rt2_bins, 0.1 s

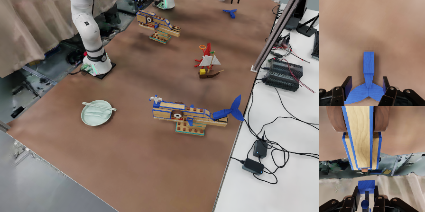R 15 13 241, -70 -1 -72, -1 -100 2, 28. L 619 679 112, 17 -29 -94, -85 -52 1, 58. Camera 838 -1160 901, -28 50 -82, 88 48 -1

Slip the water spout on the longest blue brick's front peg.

0 127 128 128 128 128 128 255 128 128 128 128 128 128 87
